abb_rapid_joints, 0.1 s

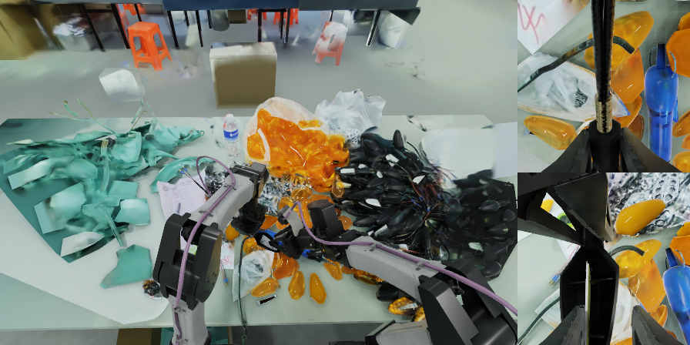R joints 26 84 40 -1 -35 -4, 282 13 137, 28 77 -58, 77 -54 -35, 28. L joints -22 108 88 -72 5 -77, 312 85 130, -6 -7 -100, 81 -59 -1, 17. Camera -62 75 827, 67 -2 -74, -2 -100 0
T_ROB_R: MoveAbsJ [26.0,83.7,40.1,-1.2,-34.7,-4.4], vmax, fine, tool0;
T_ROB_R: g_MoveTo 28.2;
T_ROB_L: MoveAbsJ [-22.3,108.2,87.9,-71.8,5.0,-76.5], vmax, fine, tool0;
T_ROB_L: g_MoveTo 17.3;

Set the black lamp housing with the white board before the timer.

T_ROB_R: MoveAbsJ [21.2,75.8,40.3,-12.0,-37.5,-8.6], vmax, fine, tool0;
T_ROB_R: g_MoveTo 27.5;
T_ROB_L: MoveAbsJ [-22.3,108.3,87.8,-71.9,4.7,-76.7], vmax, fine, tool0;
T_ROB_L: g_MoveTo 10.6;
